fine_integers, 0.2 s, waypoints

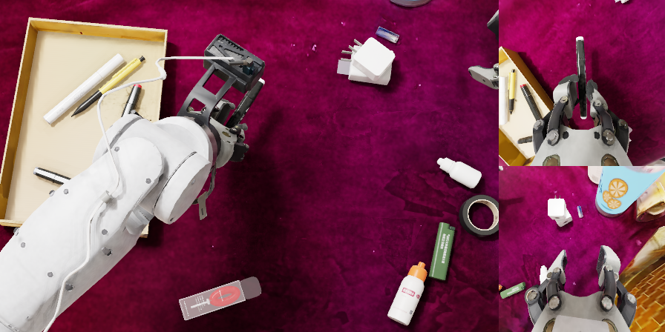R 574 -300 106, 44 55 -71, 78 -63 0, 59. L 483 48 76, 45 -30 -84, -55 -83 0, 14. Camera 218 21 911, 24 0 -97, 0 -100 0
57427,-29994,10640,-23806,-11379,-9739,5852,48348,4783,7618,27455,-8252,8109,1385

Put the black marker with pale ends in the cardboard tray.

57442,-29987,10643,-23810,-11408,-9728,5875,48588,11349,7614,27781,-7559,8202,0
